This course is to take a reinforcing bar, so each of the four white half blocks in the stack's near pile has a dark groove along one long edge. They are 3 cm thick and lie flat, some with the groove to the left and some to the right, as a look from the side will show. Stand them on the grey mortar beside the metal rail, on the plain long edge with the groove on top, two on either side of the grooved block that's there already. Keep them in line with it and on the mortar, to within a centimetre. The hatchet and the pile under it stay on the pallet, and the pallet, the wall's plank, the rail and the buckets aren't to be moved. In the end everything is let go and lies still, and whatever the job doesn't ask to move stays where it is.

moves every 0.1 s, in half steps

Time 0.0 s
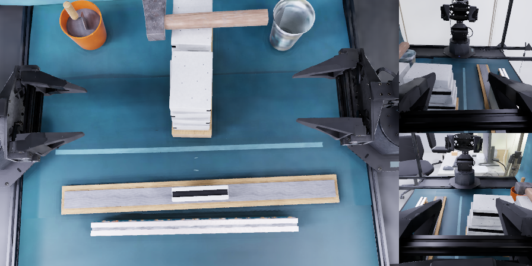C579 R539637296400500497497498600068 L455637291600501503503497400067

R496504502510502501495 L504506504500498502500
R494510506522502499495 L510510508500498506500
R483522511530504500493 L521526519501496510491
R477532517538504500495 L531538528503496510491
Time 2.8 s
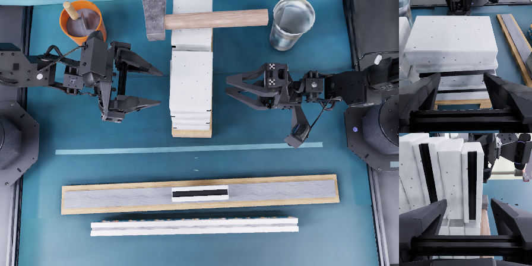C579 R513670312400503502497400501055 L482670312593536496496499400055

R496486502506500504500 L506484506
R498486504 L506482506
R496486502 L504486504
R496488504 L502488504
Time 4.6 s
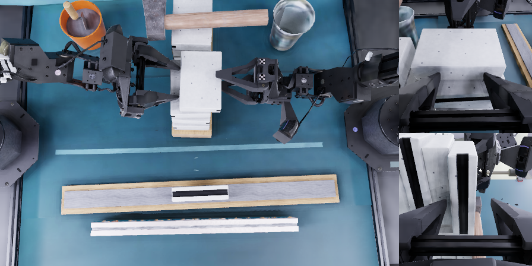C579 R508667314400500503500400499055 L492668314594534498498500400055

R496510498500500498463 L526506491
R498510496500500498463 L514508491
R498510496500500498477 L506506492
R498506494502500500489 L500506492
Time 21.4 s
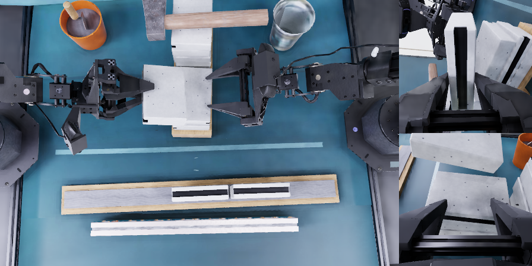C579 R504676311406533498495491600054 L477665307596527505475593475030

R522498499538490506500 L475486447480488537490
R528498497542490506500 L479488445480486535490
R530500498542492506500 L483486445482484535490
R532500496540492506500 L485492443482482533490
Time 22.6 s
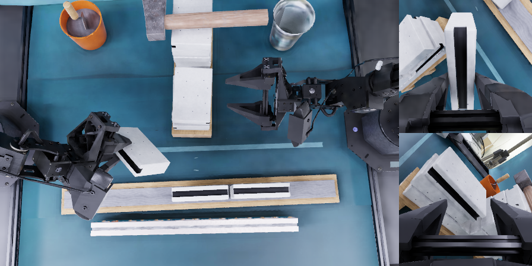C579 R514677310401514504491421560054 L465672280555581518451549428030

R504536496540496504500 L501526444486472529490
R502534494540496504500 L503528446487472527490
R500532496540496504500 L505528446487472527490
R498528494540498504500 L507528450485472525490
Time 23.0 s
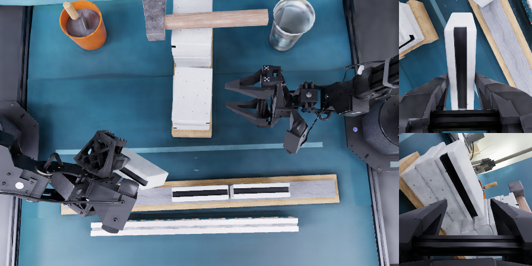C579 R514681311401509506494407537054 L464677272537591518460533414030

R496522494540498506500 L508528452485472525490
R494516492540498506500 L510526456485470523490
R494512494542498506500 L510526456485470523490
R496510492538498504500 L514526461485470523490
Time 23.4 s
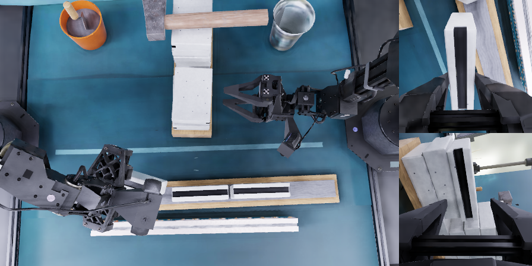C579 R513682310400502507499401511054 L464683265519597514475518405030

R496510494532500504500 L516526465483468521490
R500510494518498501500 L517524471483468519490
R500508494506498498500 L517522479485470519490
R500508494 L515514485489480513490
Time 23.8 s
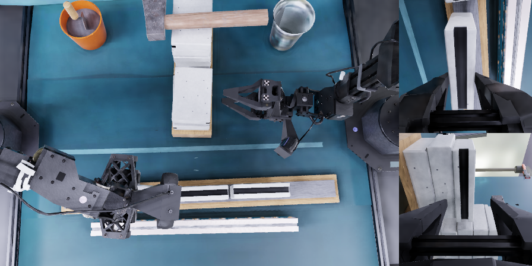C579 R513682310400500507500400500054 L465688261505600506494506400030

R500510494 L515510489492486510490
R500508494 L514510491494488506490
R502508496 L516510493494488506490
R502508496 L516510493494490506490
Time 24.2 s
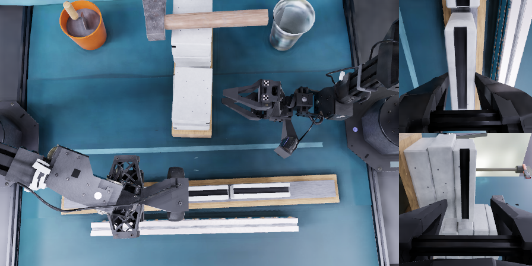C579 R513683310400500507500400500054 L467690259500600502503502400030

R502508496 L518508495498496504490
R500504498 L516510495
R502502498 L514504495
L510498495
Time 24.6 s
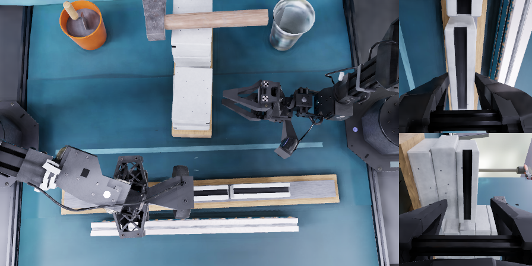C579 R513684310400501506499400500054 L468692259498600501505501400030

L508498496
L508498496
L508498496
L508498496
L506498496
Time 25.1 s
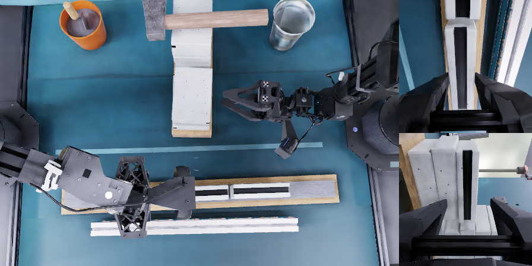C579 R513684310400501506499400500054 L469692259498600501505501400030

L504496498
hold
hold
hold
hold
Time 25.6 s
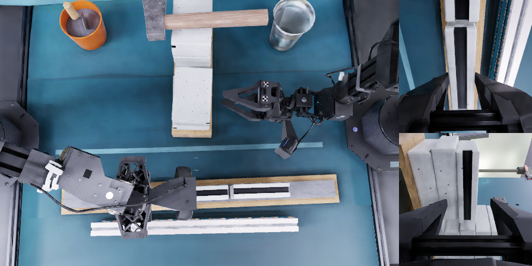C579 R513684310400501506499400500054 L469692259499600501504501400030

L500500500500500500525
L500500500500500500525
L500500500500500500517
hold
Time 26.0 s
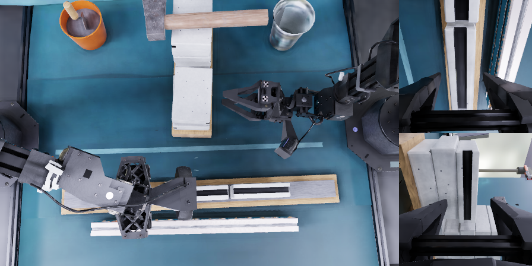C579 R513684310400501506499400500054 L469692259499600501504501400053

hold
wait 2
L500494500
L498486500
L500474500
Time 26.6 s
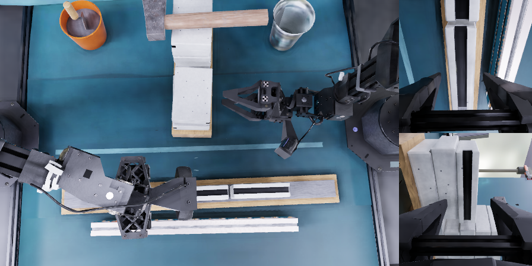C579 R513684310400501506499400500054 L469691259498600501504502400053

L500460498
L503448516499494486500
L504440534499488478500
L505456558500482468500
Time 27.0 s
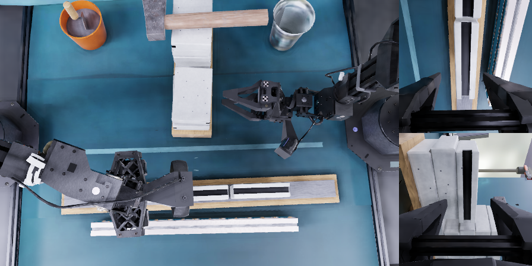C579 R513683310400501506499400500054 L470683262506600501507501400053

L506478580502478466500
L505492566501482474500
L503502568503486472500
L502506574506486468500
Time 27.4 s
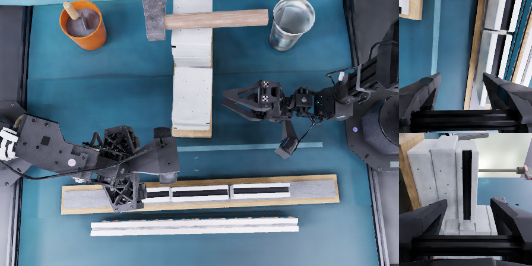C579 R513683310400501506499400500054 L471681273524597504517500401053

L503506562503488474500
L503508566505490472500
L502512574508492466500
L503510562505494472500
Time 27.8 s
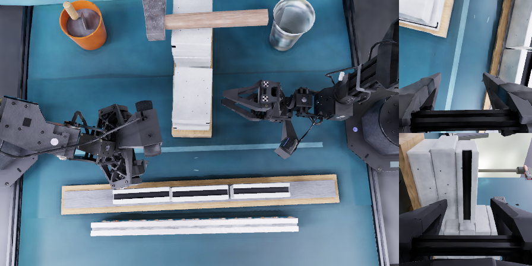C579 R513683310400501506499400500054 L473681285542590509522499402053

L505512566505496472500
L508516575508498468500
L505514560505498474500
L507514560506502470500
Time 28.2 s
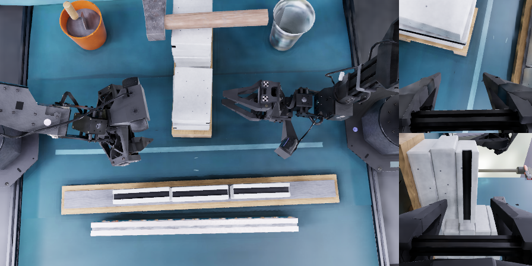C579 R513683310400501506499400500054 L475683296557581512523499403053

L511514561508506466500
L508510546505504474500
L508510542505506474500
L510514535505510472500
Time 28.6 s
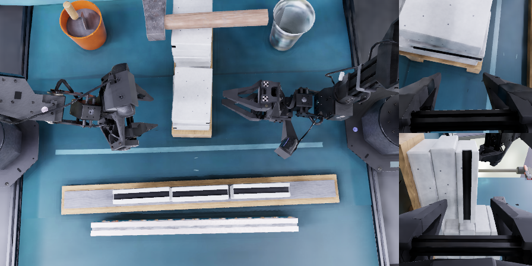C579 R513683310400501506499400500054 L478682304572568513518499402053

L508516534503510476500
L509516528503510478500
L507516520503510478500
L507514518501510480500
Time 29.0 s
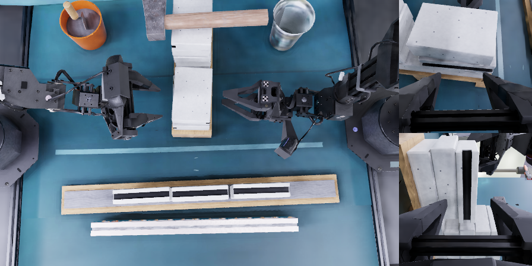C579 R513683310400501506499400500054 L481683308583556509511501401053

L503512516499506486500
L501514512499510484500
L504514508499514482500
L505512510499516478500
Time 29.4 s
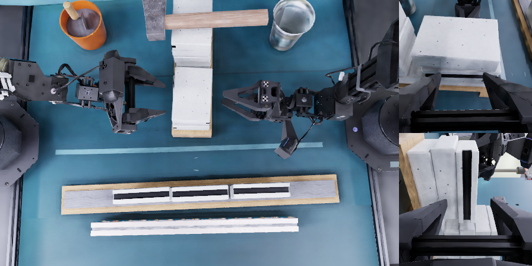C579 R513683310400501506499400500054 L483682311589545503503501400053

L500512506499510486500
L498512504497512486500
L496512502497514484500
L494510502497510488500
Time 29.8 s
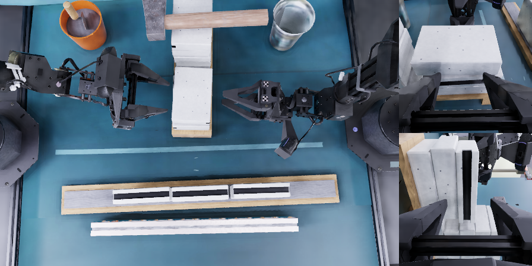C579 R513683310400501506499400500054 L484682312593535496495501400053

L492510500498504496500
L490512497
L490512497
L490514497
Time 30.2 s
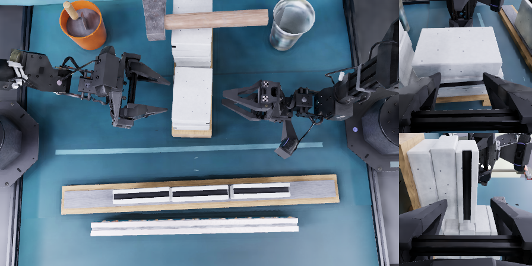C579 R513683310400501506499400500054 L484682311594534494493502400053

L490514499
L494508500
L496504502
L498504502
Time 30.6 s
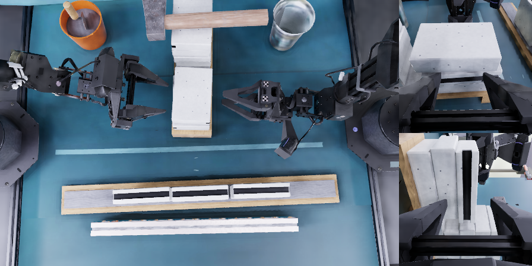C579 R513683310400501506499400500054 L483684311594535494494501400053

hold
hold
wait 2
R488500501 L512500501
R478502507 L526500499
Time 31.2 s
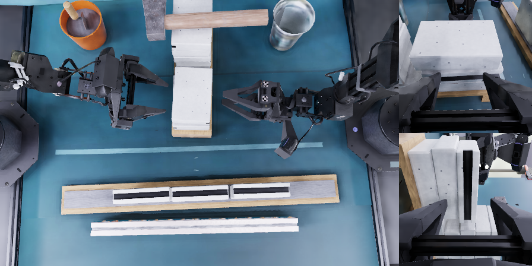C579 R512684310400501506499400500054 L484685312593535495494500400053

R470502508 L546496496
R465500510 L558494493
R476504509 L557490491
R486506507 L549490490
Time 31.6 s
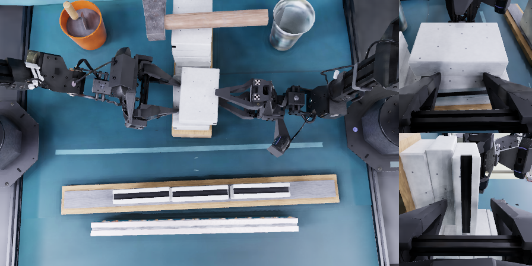C579 R508683311400501506499400499054 L491685312593536495495500400053

R492504504498500500464 L532490492
R494506502498500500464 L522488493
R494504504500500500477 L512490495
R494504506500502500490 L510488495
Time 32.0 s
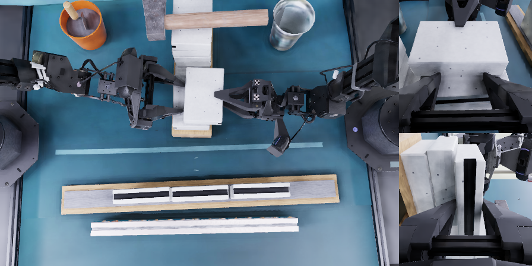C579 R508683310400501505499400500030 L493685312593536495495500400053

R494504504500500500489 L502490494
R494504504500502500489 L496490496
R496494504 L490488495
R500484502 L484488497
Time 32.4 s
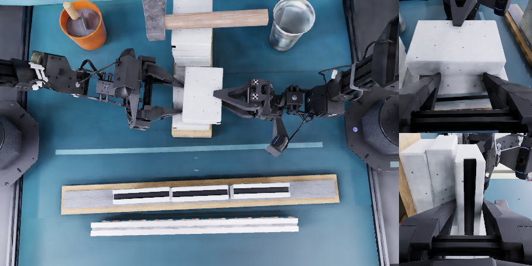C579 R508683311400501506499400500030 L492686311593536495494500400053

R504476500 L486488497
R504474500 L488488499
R508472498 L492488498
R508472498 L494486500
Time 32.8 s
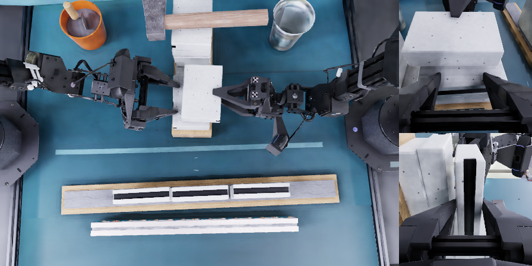C579 R507681311400502506498400500030 L490686311593536494494500400053

R510472499 L494488500
R510474499 L494488500
R508478498 L496488500
R508486498 L500488498
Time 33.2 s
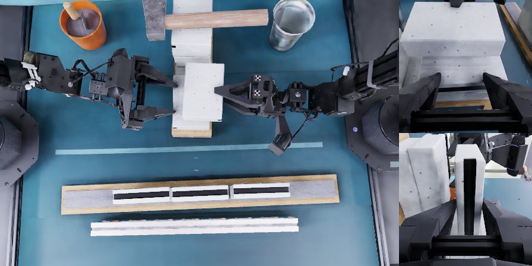C579 R508678311400502506498400499030 L489685311593536494494500400053

R506490498 L502488498
R506490500 L502488498
R506490498 L502486498
R506490500 L500492498
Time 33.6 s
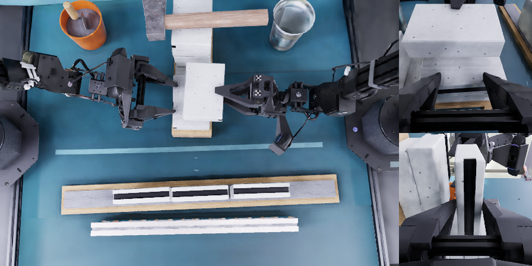C579 R508678311400502506498400500030 L489685311593535495494500400053

R504492500 L500494498
R502496500
hold
hold
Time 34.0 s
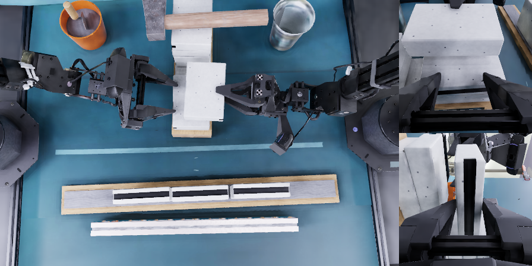C579 R509677311400501506499400500030 L489684311594535494494501400053

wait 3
R506496496492496492490
R512494491485492483490
R527488483479492473490
R539484476478494467490
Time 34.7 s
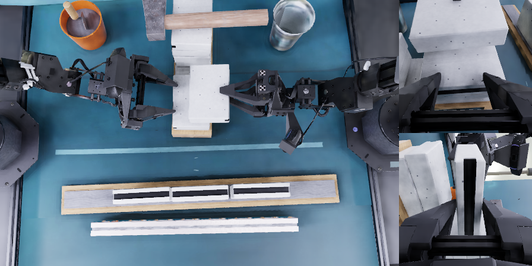C579 R512675309401512502489401510030 L489684311594535494494501400053

R554484469478496461490 L498500500508502496500
R562486467478498459490 L496500500520506495500
R566490463480502459490 L488498501530508492500
R568496463482504457490 L480498501536508492500
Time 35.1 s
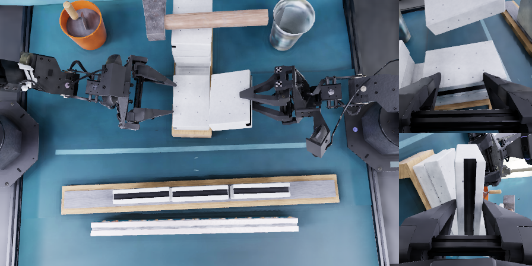C579 R523671304406534500467409525030 L487683311595532495489516402053

R568500463484508457490 L474496501539508490500
R570504467486512457490 L472492503539506490500
R568504465488514457490 L472492507539506488500
R564504463486518459490 L470494504539506490500
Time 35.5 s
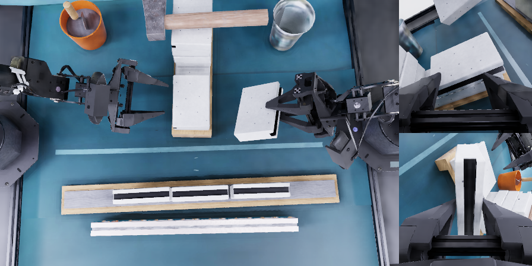C579 R537672299418557503449423539030 L483682310596527497485542410053

R560500463488520461490 L470498504539506490500
R556496461492520464490 L470504502539504488500
R556498459492522466490 L476514503539504488500
R554500457492524466490 L480526503539504490500
